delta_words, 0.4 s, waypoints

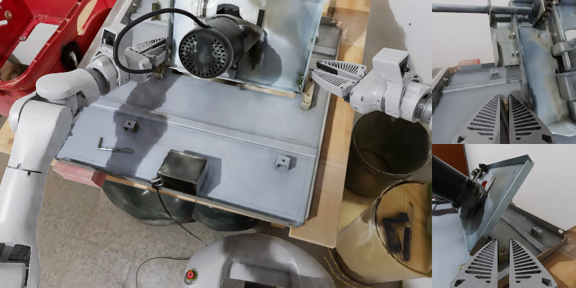R 182 637 492, -64 36 68, 73 1 69, 21. L -187 647 607, 46 45 77, 86 1 -52, 15. Camera 827, -8 90 44, 100 9 0

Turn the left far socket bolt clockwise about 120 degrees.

R open 1 L down 6 near 2 tipaway 0 close 10
